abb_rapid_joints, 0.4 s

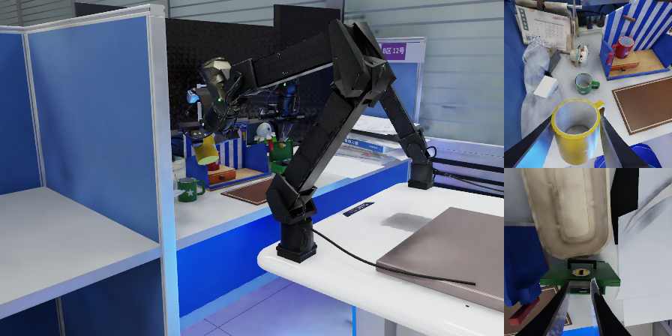R joints 15 119 109 -68 5 29, 438 -197 111, 18 -4 -98, -25 -97 0, 24. L joints -2 54 40 -24 10 10, 306 261 175, 74 -21 -64, -28 -96 0, 52. Camera -442 910 365, 65 -71 -25, -74 -68 0
T_ROB_R: MoveAbsJ [15.3,118.9,108.6,-67.5,4.7,29.2], vmax, fine, tool0;
T_ROB_R: g_MoveTo 24.0;
T_ROB_L: MoveAbsJ [-2.1,54.5,40.5,-24.1,10.3,9.6], vmax, fine, tool0;
T_ROB_L: g_MoveTo 51.6;

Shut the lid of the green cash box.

T_ROB_R: MoveAbsJ [22.0,101.7,80.0,-45.2,14.5,34.3], vmax, fine, tool0;
T_ROB_R: g_MoveTo 22.5;
T_ROB_L: g_MoveTo 38.9;
